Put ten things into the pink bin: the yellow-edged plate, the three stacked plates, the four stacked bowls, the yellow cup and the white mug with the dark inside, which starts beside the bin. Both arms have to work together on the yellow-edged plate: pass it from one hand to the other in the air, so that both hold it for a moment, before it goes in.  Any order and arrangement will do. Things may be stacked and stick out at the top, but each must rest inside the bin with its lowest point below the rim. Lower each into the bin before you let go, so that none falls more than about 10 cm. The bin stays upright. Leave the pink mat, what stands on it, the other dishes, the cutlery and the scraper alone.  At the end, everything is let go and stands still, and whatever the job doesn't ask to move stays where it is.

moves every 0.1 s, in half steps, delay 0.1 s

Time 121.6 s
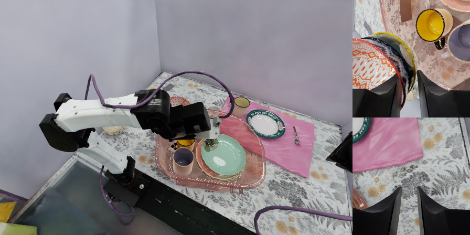C551 R631626308544576548570505429021 L505621336534575556505559419020

L576436498508502485490
L564442502509502484490
L568446495506504486490
L570448494503506485490
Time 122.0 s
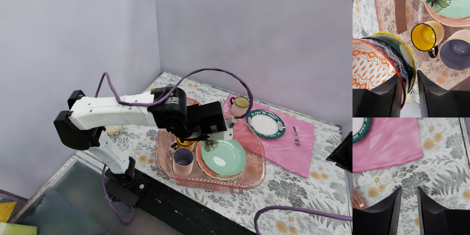C551 R631626308544576548570505429021 L514620333536578552502555416020

L583442489500506484490
L569446497505504484490
L569448497503506485490
L570448494501506486490
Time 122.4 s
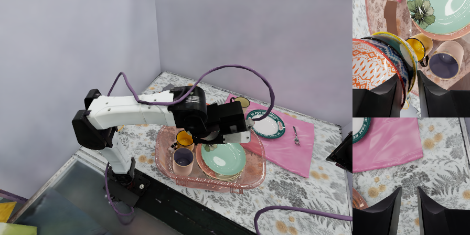C551 R631626308544576548570505429021 L525620328537582544498548412020

L585444489498508483490
L571444496502506483490
L564450497503506485490
L554448498504506486490
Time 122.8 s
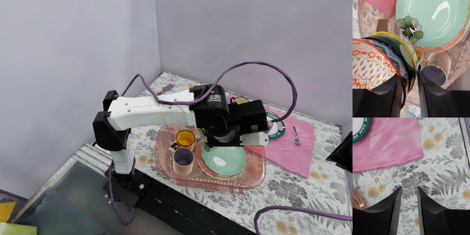C551 R631626308544576548570505429021 L536620324539585536495541409020

L556444499505506484490
L553446501505506484490
L543448504505506484490
L530448509508506485490
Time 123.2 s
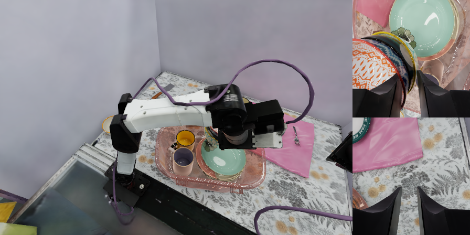C551 R631626308544576548570505429021 L544620321540587530493536407020

L527446513509504484490
L523444513512504484490
L526444515512504484490
L526446515512504484490
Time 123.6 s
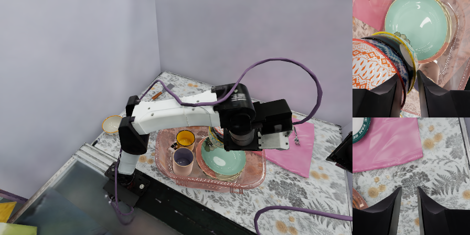C551 R631626308544576548570505429021 L548619319540588527491533406020

L525448516512504484490
L522448515512504484490
L517448518514504483490
L510446519514504483490
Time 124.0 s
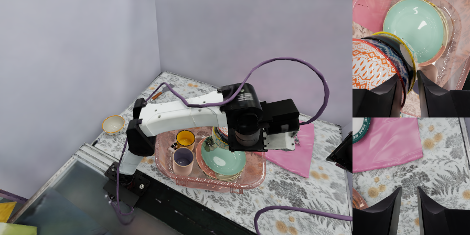C551 R631626308544576548570505429021 L550620318539588525490531405020

L507446521516502483490
L508446523516502483490
L508446523515502481490
L511446524515502481490
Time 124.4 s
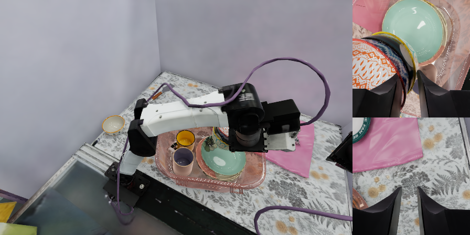C551 R631626308544576548570505429021 L549620318539589524490530405020

L510446522516502480490
L510444522516502480490
L510444522516502480490
L516466530518502479490
L524488532519504476490
L528516535523504474490
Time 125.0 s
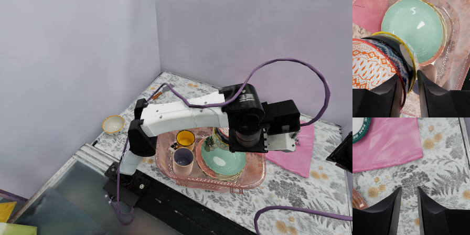C551 R631626308544576548570505429021 L550624318537590524488530406020

L532516535523504467490
L541494535522504456490
L548482533524504451490
L549480533523504449490
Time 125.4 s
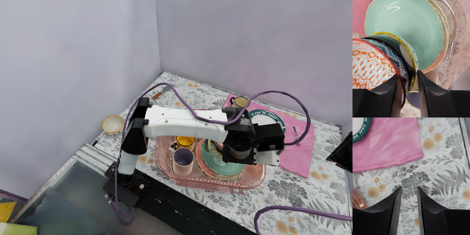C551 R631626308544576548570505429021 L549641318535591524484531406020

L547472532523502454490
L541472530521502459490
L542468527521500464490
L536474524517500468490
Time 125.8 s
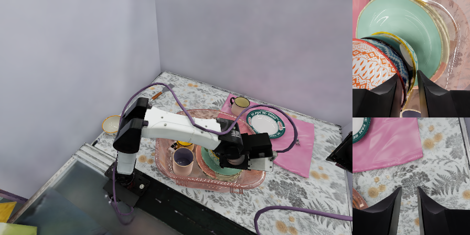C551 R631626308544576548570505429021 L550649319542587525485534407019

L527490520513500477490
L523492517511500483490
L518494517509500486490
L514490517510498490516
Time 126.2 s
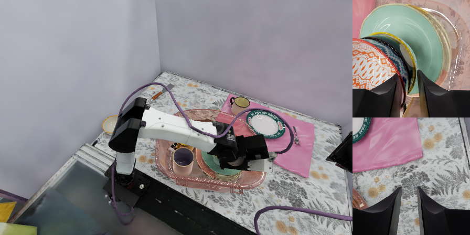C551 R631626308544576548570505429021 L552650319546585526486536408020

L511488517509498491516
L509486518509498491515
L509484518510498493500
L508484519510498493500
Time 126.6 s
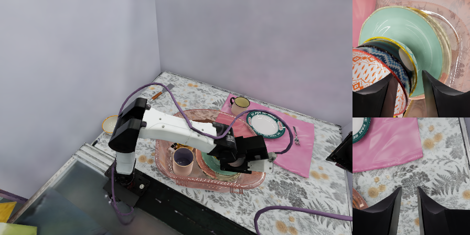C551 R631626308544576548570505429021 L552651319547584526486536408035

L507482517510498493500
L507482517510498493500
L505466509508500494500
L500450500507500496500
L487420489505498497500
L479392482504496498500
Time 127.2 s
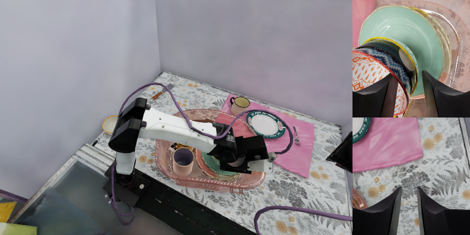C551 R631626308544576548570505429021 L552649318546585526486536408035

L455396497501488497500
L429414520501482497500
L405434539499476498500
L397442553500474496500
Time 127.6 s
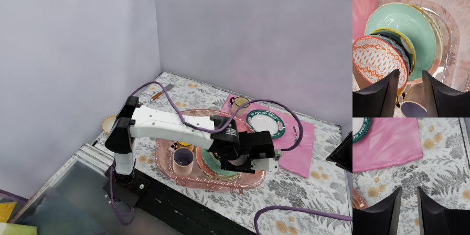C551 R631626308544576548570505429021 L546638315546585525488534407035

L395454559500474496500
L398466559501476497500
L423474546502480499500
L423482543499482498500
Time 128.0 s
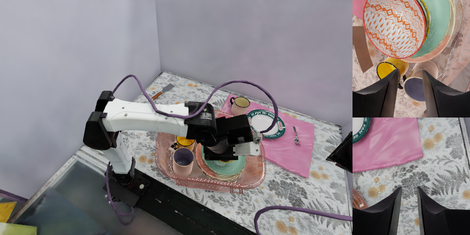C551 R631626308544576548570505429021 L532633322544585528498532405035

L422486544499482498500
L407492547499482498500
L422486542501484497500
L425484538500486496505
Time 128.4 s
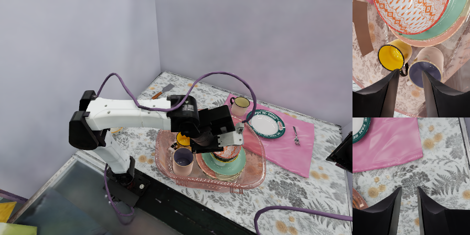C551 R631626308544576548570505429021 L520632328541586530505530405035

L423488539499486498505
L411496546498486501500
L423494539500488500500
L422494537500492500500
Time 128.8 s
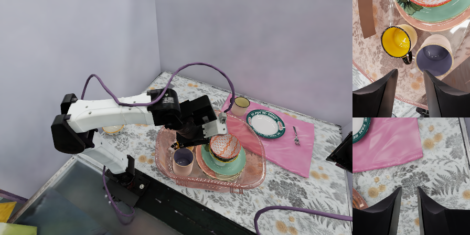C551 R631626308544576548570505429021 L509632333540586531514527405039

L421496535500492500500
L411500541499490503500
L425496534501494502500
L424496532501496502500
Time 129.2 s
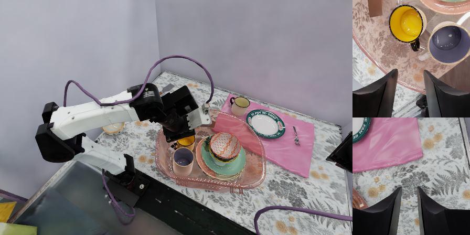C551 R631626308544576548570505429021 L498631339538587532523525406039

L422500533500496504500
L411504537500494504500
L427500528
L427502525499500503500
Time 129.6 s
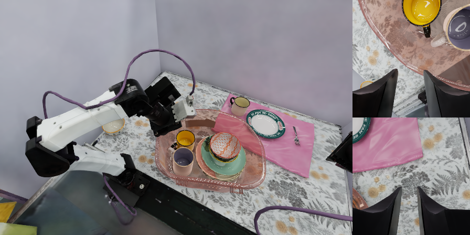C551 R631626308544576548570505429021 L486631344536587534530524408039

L426506526497500504500
L414512535497496504500
L437510522
L441512518499508503500
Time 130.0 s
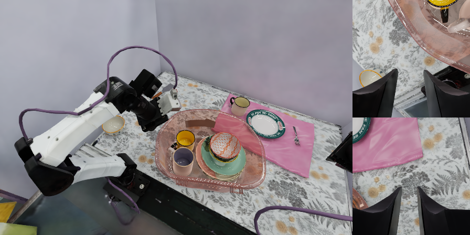C551 R631626308544576548570505429021 L473632350532588535539521410039

L441516521499508503500
L427522528496502502500
L422528528496502502500
L430532526498506501500
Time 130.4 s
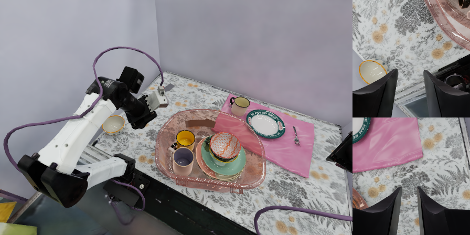C551 R631626308544576548570505429021 L463634354530589535544519412039

L438534524497508499500
L441540525497508499500
L443546529497508499500
L447546528499508498500
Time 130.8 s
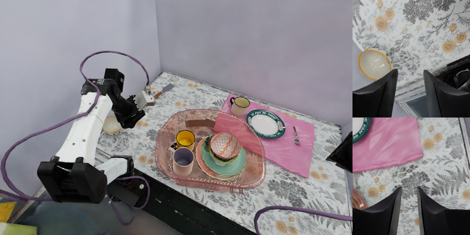C551 R631626308544576548570505429021 L451640357529590533549516414039

L447548533502508499500
L445550537504506500500
L448548535507504501500
L453546535506504499500
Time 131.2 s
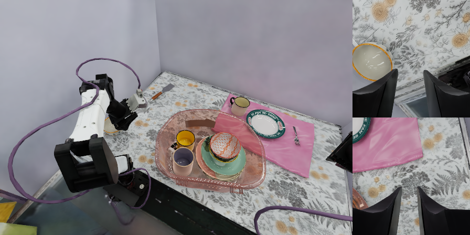C551 R631626308544576548570505429021 L442649360529591529552511415039

L459540533507504501500
L464534531507504501500
L469528526507502501500
L475522520506502499500
